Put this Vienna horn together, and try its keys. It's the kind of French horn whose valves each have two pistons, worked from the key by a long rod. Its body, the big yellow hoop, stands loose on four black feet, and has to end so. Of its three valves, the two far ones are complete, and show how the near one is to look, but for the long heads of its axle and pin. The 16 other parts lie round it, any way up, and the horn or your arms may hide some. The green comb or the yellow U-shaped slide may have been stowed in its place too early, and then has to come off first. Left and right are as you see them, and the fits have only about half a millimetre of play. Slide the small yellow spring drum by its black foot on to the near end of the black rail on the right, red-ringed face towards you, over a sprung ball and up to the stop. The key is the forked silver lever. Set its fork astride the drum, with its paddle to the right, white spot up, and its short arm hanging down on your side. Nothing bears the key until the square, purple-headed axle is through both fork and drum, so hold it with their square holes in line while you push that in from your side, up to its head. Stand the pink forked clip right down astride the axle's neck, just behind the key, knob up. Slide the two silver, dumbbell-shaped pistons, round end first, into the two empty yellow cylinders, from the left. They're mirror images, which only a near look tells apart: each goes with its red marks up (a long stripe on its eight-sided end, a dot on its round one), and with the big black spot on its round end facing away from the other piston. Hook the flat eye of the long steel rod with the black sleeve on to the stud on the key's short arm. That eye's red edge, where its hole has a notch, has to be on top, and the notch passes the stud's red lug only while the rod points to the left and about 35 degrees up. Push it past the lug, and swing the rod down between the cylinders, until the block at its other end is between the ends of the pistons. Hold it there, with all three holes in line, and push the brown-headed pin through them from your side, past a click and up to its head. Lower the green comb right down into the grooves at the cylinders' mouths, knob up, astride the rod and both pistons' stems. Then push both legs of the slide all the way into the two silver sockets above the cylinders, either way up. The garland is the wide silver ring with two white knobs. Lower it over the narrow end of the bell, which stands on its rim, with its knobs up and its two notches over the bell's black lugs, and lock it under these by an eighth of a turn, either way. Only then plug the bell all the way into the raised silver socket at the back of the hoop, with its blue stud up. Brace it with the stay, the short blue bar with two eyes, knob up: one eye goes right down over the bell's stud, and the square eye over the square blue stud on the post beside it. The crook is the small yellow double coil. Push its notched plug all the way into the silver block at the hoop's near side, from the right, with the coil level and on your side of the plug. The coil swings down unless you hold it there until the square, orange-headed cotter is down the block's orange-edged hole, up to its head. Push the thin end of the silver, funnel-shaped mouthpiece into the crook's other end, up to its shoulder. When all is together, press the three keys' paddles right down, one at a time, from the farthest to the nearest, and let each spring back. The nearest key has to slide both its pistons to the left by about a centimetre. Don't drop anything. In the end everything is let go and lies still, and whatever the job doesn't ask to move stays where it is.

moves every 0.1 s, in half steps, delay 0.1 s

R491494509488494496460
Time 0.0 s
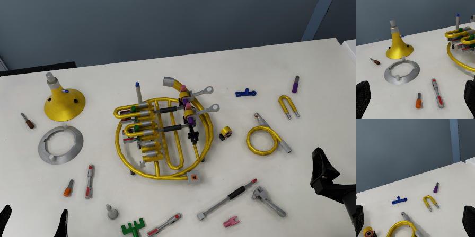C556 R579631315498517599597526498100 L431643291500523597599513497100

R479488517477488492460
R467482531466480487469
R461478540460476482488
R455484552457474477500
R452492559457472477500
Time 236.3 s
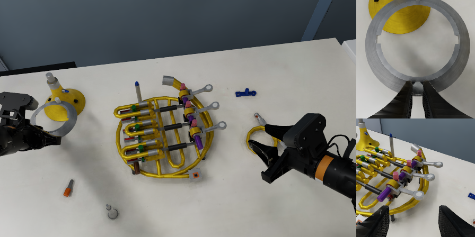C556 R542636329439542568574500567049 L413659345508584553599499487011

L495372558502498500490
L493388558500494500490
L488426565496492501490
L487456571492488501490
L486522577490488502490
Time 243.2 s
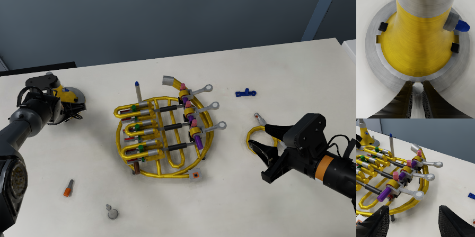C556 R542636329439542568574500567049 L414680372487586549596499527011

L512500502498472502490
L512500502498470502490
L510500502498474502490
L510500502498472502490
L510500504498470502490
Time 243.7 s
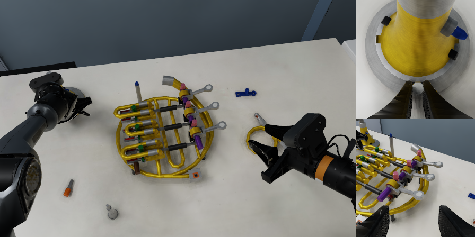C556 R542636329439542568574500567049 L416680373478586546589499545011

L508500501498474502490
L508500503498472502490
L510500504498468502490
L508500501497474504490
L508502501497474504490
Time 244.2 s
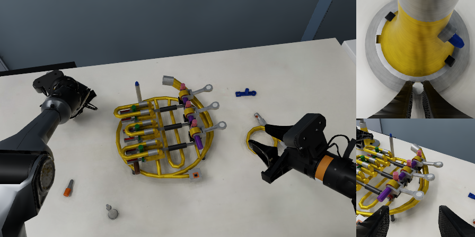C556 R542636329439542568574500567049 L418680375471586541579498561011

L508500503497472504490
L504500501497478504490
L501502496497488504490
L499502496497494504490
L497502493
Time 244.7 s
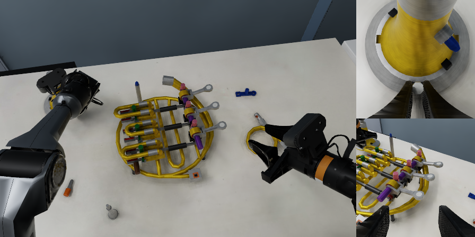C556 R542636329439542568574500567049 L420680376466586537571498570011

L497500495
L497500493
L499500496
hold
L498500498
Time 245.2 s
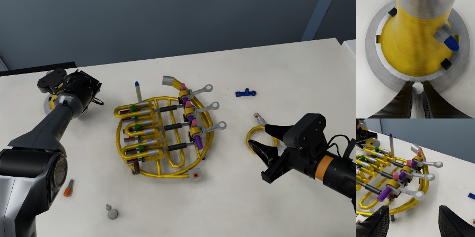C556 R542636329439542568574500567049 L420680376465586536570499571011

L496500497
L496500497
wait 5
L500500500
L501500504502500498490
L501500504502500498527
L499500504502502498527
L499500504502502500520
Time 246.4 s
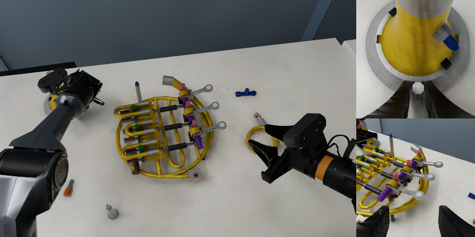C556 R542636329439542568574500567049 L420680376464586536570499571025

L501498504
L501498504
L501500504
hold
L504492499
L509482497
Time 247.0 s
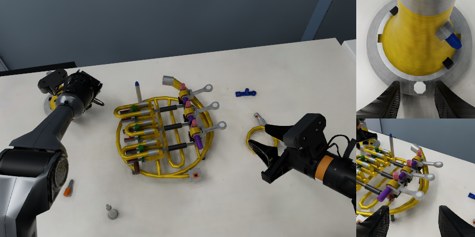C556 R542636329439542568574500567049 L420681376464586535570500571036

L513468492
L520452487
L520460491
L515474494
L509488497
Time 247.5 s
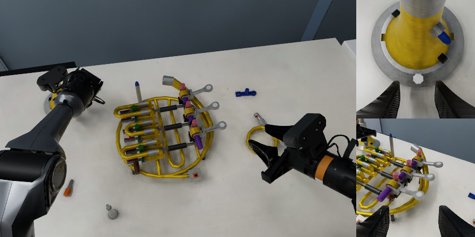C556 R542636329439542568574500567049 L422676375464586537571499571036

L507494497
L506492499
L506492499
L504494501
L502496500
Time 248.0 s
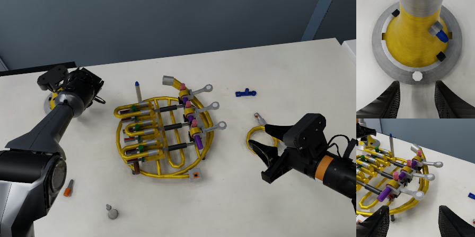C556 R542636329439542568574500567049 L422675374464586537571500571036

hold
hold
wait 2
L489464508508510503524
L477428517515520508524
L468388521522530518512
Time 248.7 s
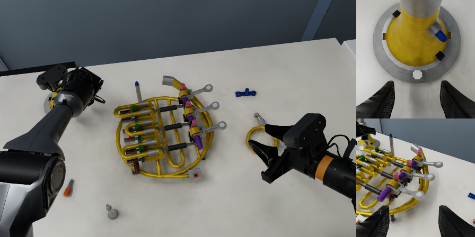C556 R542636329439542568574500567049 L422672374465585538572499569054

L461362526529536523500
L457380526526536526500
L457408528525532524500
L464474533515522519500
L470528538506512511500
